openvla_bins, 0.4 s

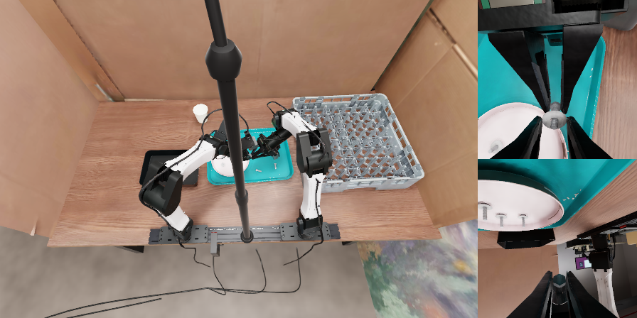R 63 -14 994, -75 58 33, 35 77 -54, 10. L 37 -14 975, 63 19 75, 32 82 -48, 20. Camera 989, -2 -49 -87

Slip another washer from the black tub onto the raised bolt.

128 128 128 128 128 128 0 128 128 129 128 128 128 101
